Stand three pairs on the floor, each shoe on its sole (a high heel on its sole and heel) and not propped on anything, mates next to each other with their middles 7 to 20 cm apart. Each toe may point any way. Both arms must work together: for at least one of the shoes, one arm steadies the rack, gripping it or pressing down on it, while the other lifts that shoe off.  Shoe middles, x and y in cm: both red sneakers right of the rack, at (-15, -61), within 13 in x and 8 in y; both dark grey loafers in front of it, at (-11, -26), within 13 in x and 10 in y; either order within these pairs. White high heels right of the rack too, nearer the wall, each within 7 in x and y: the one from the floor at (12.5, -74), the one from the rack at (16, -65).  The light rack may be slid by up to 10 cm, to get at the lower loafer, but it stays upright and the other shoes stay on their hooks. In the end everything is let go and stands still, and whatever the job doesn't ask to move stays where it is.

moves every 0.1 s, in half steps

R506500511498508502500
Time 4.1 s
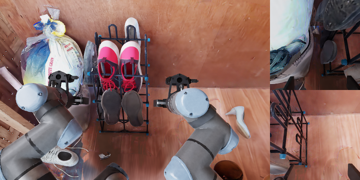C556 R541665344502588548600500496088 L437666349503588548600499496087

R514498520497514507500
R531496549491536516500
R546492577486554525500
R571490615478580536500
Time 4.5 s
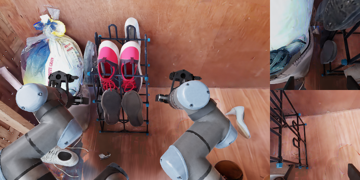C556 R544664349503589545598505483088 L437666349503588548600499496087

R591488644471602544500
R612494661468620548500
R626500669466632551500
R643518655466640547500
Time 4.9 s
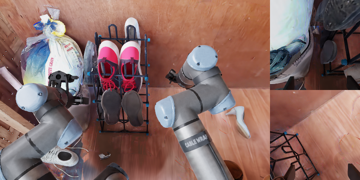C556 R556663367503595531578517439088 L437666349503588548600499496087

R657530641467646542500
R670552612467650532500
R682570585466652524500
R691588555464652515500
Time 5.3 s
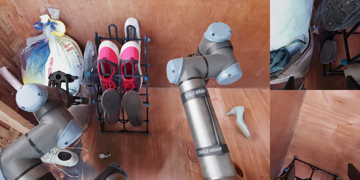C556 R575669382503599515525514404088 L437666349503588548600499496087

R696602530463650507500
R699612511462648501500
R701618501461648497500
R702620494459646495500
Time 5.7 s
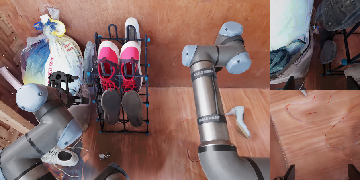C556 R596680385505600498470500405088 L437666349503588548600499496087

R702622492459646495500
R701622490458644493500
R699622489460642493500
R695624490462636491500
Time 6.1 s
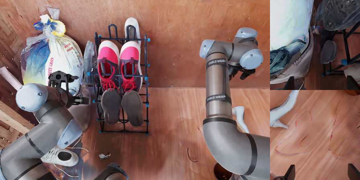C556 R623696384499597477417486446088 L437666349503588548600499496087

R694624492461630487500
R694628492463622484500
R692630494462614480500
R690630495462606478500
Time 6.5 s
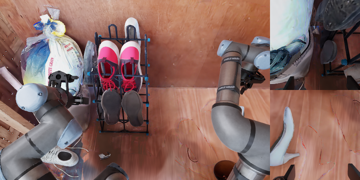C556 R644709383490594466401487492088 L437666349503588548600499496087

R688632495463598476500
R670622494465584476500
R654610495469574477500
R617588495474556480500
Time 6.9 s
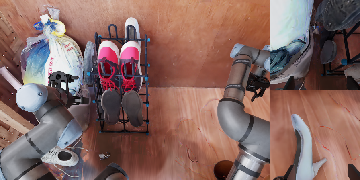C556 R667725383483589457406499535088 L437666349503588548600499496087

R588566494481540485500
R556544496488526490500
R534526496493514493500
R518516499495508497500
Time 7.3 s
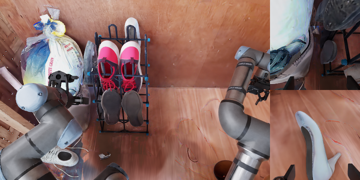C556 R675731383482587454412506547088 L437666349503588548600499496087

R510508498
R504506499
R504504499
hold
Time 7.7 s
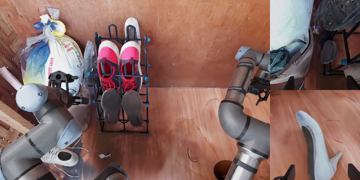C556 R676732382481586453413507548088 L437666349503588548600499496087

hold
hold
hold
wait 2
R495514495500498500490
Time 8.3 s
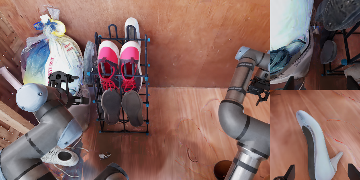C556 R677733382481586453413508548088 L437666349503588548600499496087

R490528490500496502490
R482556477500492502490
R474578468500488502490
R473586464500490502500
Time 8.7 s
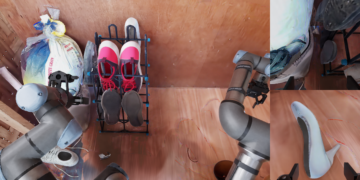C556 R675739380482586452411507546078 L437666349503588548600499496087

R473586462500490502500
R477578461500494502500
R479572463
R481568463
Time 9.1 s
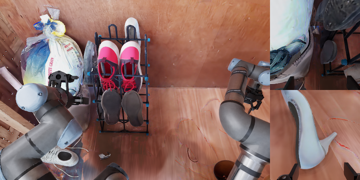C556 R672749376483586452410506543078 L437666349503588548600499496087

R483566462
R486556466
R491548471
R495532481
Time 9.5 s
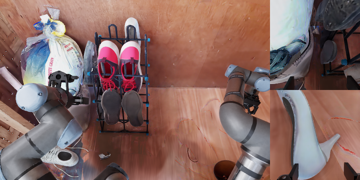C556 R670757372483586452410506543078 L437666349503588548600499496087

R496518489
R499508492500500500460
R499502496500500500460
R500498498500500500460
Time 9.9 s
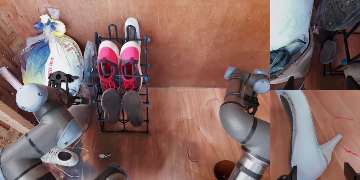C556 R670759370483586451410506543070 L437666349503588548600499496087

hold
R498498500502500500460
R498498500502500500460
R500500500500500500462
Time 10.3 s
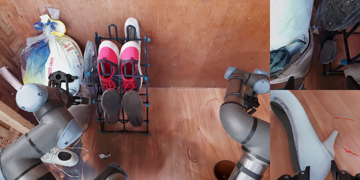C556 R670758370483586452410506543037 L437666349503588548600499496087

R500500500500500500462
R500500500500500500464
R500500500500500500464
R500500500500500500540
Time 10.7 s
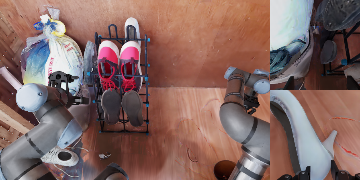C556 R670758370483586452410506543037 L437666349503588548600499496087

R500500500500500500540
R500500500500500500540
R500500500500500500540
R503486508500500500540
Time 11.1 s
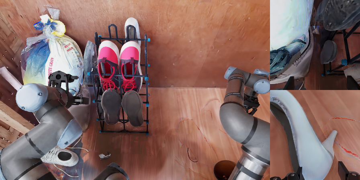C556 R670758370483586452410506543068 L437666349503588548600499496087

R505472515500500500527
R509448527500498500512
R512430532500496500511
R507408515500480498500
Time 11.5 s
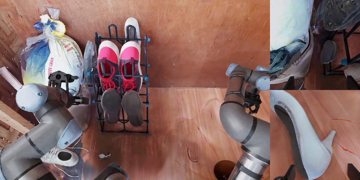C556 R671753373483586452410506542087 L437666349503588548600499496087

R503392493500466498500
R497390470500454498500
R492386453502446498500
R489408451502452498500
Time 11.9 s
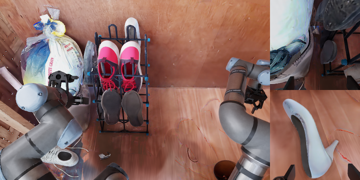C556 R671740370492586450404507527088 L437666349503588548600499496087

R490428457502460498500
R493452471502472498500
R497472482500484500500
R499484492500492500500
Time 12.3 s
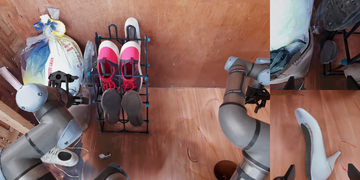C556 R670733366499586450401507514088 L437666349503588548600499496087

R499492496
hold
hold
hold
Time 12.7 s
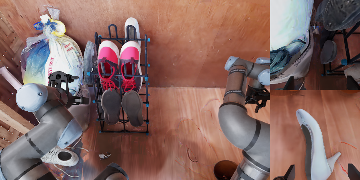C556 R670732366500586450401507513088 L437666349503588548600499496087

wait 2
R501516494500500500490
R500530488500500500490
R501560471498500500490
R503586459
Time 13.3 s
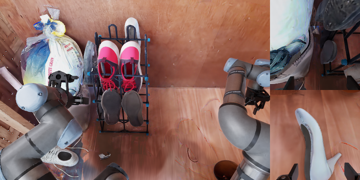C556 R670736364500586449401507512078 L437666349503588548600499496087

R504592453
R503592451
R502584453
R502578455498500502500
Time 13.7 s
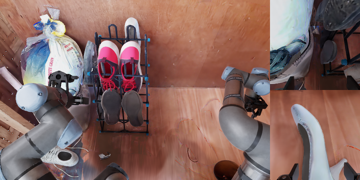C556 R670747359499586449401507512078 L437666349503588548600499496087

R501572457
R501570459
R502560463
R501552469
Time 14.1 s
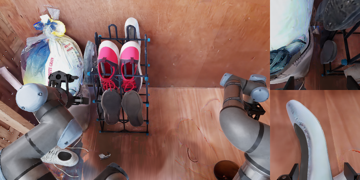C556 R670755354499586448401506512078 L437666349503588548600499496087

R502538477
R501524486
R501514492500500500460
R501508496500500500460
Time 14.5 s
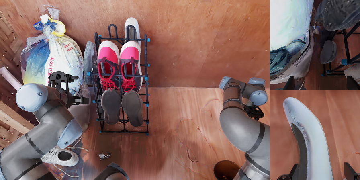C556 R670758352499585448401506512078 L437666349503588548600499496087

R502506498500500500460
hold
R502502500500500500460
R500502500500500500460
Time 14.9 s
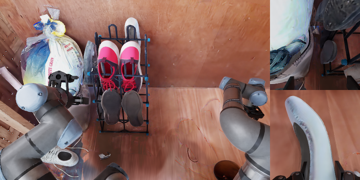C556 R670758352499586448401506512050 L437666349503588548600499496087

R500500500500500500460
R500500500500500500460
R500484500
R500466500
R494422503503494506490
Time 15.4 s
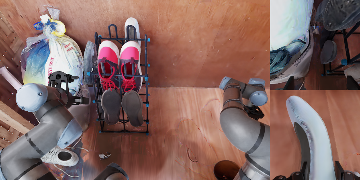C556 R670758351499585448401506512050 L437666349503588548600499496087

R489380508506490511490
R471382521515472528460
R455398530520458543460
R442420537526446556460
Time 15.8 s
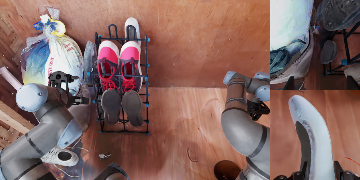C556 R667745353495587452400495502048 L437666349503588548600499496087

R432438543530438566490
R427448546535434569490
R425454546537432571490
R423458548541430568490
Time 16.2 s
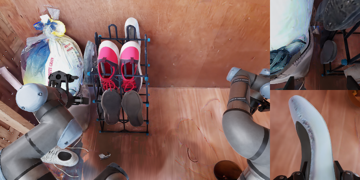C556 R659739358481590460408469474048 L437666349503588548600499496087

R421462549544430565490
R420466551548430563490
R418468551551430560490
R416472552557430557490
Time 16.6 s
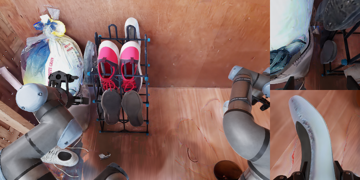C556 R649736364467589470431455443048 L437666349503588548600499496087

R416474552560432554490
R414478552564432552490
R414480552566434551490
R412480552568434549490
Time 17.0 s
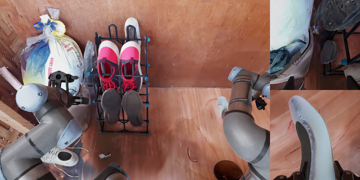C556 R639734370454587481462461416048 L437666349503588548600499496087

R412480552570436549490
R412484552570436549490
R412486554571436546490
R414492554575438544490
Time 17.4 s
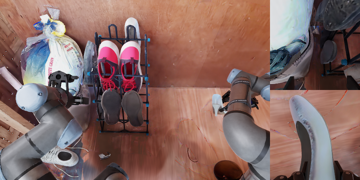C556 R629732376440580491492483402048 L437666349503588548600499496087

R416502554577440543490
R418512553580442539490
R420520555584444536490
R422528554587448533490
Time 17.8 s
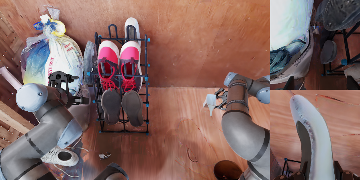C556 R619733383429570500517517403047 L437666349503588548600499496087

R426536554589452531490
R428540553590456529490
R432542551588458527490
R441548545577464523490
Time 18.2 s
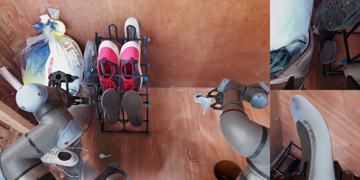C556 R611738389420559509530553421047 L437666349503588548600499496087

R450554537566470519490
R464564527547480512490
R477574516530488509490
R485566509517494505490
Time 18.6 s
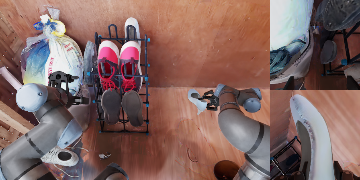C556 R606746392415551513533571438047 L437666349503588548600499496087

R491558506509496503490
R494546503
R496538503
R496528503
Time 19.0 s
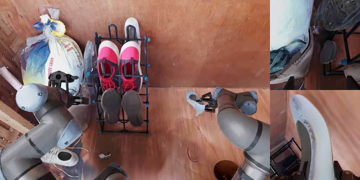C556 R606751393415550514533573440047 L437666349503588548600499496087

R496522503
R496514501
R496508501
R496504501
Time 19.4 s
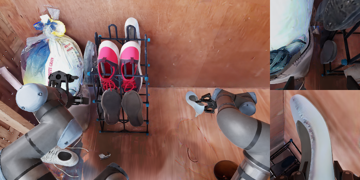C556 R606754393415550514534573440047 L437666349503588548600499496087

hold
hold
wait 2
R500498502500500500527
R500498500500500500527
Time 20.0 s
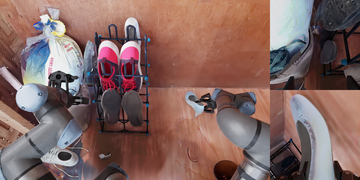C556 R605754393415550514534573440047 L437666349503588548600499496087

R502498500500500500527
R502500500500500500527
R518490497500500500522
R534480496500500500505
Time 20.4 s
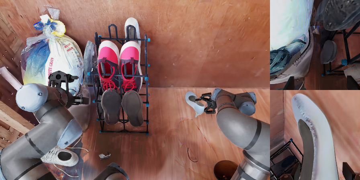C556 R605754393415550513533573440074 L437666349503588548600499496087

R561464491
R585452487
R583454485
R575458487
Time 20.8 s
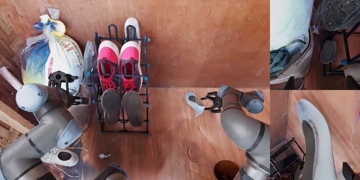C556 R614749392414550513533573440074 L437666349503588548600499496087

R553472491
R533482494
R517492495
R509496496
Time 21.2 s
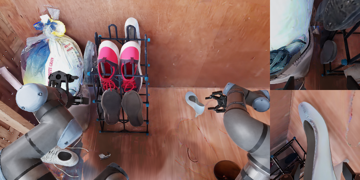C556 R619746391414550513533573440074 L437666349503588548600499496087

R506500497
hold
hold
hold
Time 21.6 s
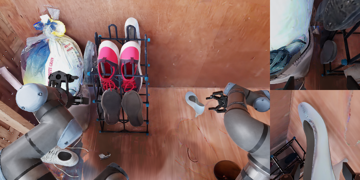C556 R619746391415550513533573440074 L437666349503588548600499496087

hold
hold
R493484497501498492514
R490468492501494486514
R478420480502486467514
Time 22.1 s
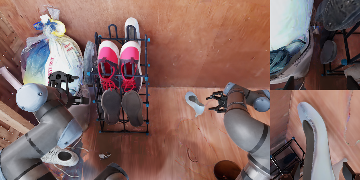C556 R619745390416552513536572441080 L437666349503588548600499496087

R466378469503480449514
R458338459502472433500
R450310450504468420500
R448294446505466414500
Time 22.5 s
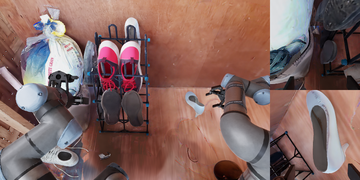C556 R614728386431572505559560447088 L437666349503588548600499496087

R445284443504466410500
R438282440507466411500
R432282437509466415500
R421286431512466421500
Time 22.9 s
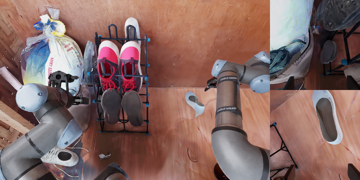C556 R607702379461592498584535459088 L437666349503588548600499496087

R412290428516468428500
R399298425519468436500
R388306420522470443500
R375316417526472455500
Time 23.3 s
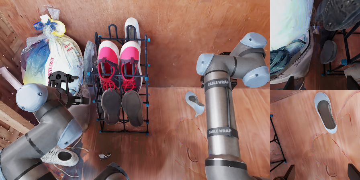C556 R597680372486599501595514471088 L437666349503588548600499496087

R365324414528472463500
R354334412530472472500
R346344410531474478500
R339350409534474484500
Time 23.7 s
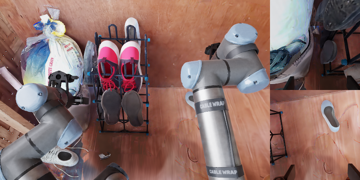C556 R577657361501599513599501485088 L437666349503588548600499496087

R336354409537474489500
R329358417541474493500
R324360426546476494500
R317364441554478496500
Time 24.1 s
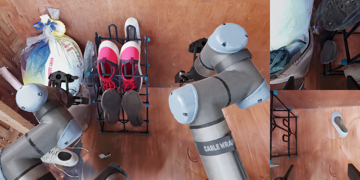C556 R556640352504595530600497496088 L437666349503588548600499496087

R309368455561478499500
R303374476571480501500
R296378494578482504500
R293388514587484507500
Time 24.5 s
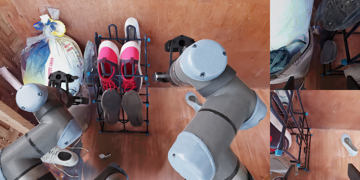C556 R536626348502586552600496503088 L437666349503588548600499496087

R292394529592486512500
R310410538588488513500
R327422541582490514500
R366442532565494513500
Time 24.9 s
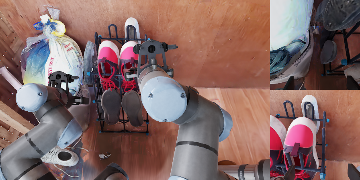C556 R510614353495558581600498507088 L437666349503588548600499496087

R401458526550496509500
R438474515532498507500
R465484508519498505500
R482492503511500502500
